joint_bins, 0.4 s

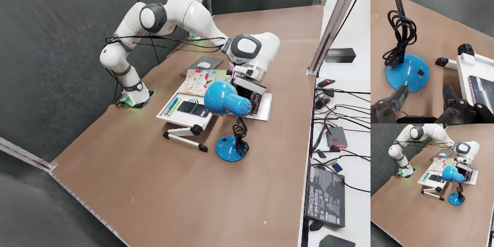R joints 26 58 -29 -67 -17 99 92, 675 -83 101, -25 -68 -69, -93 -3 37, 63. Camera 826 -547 642, -46 51 -73, 86 47 -21

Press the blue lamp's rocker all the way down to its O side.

done
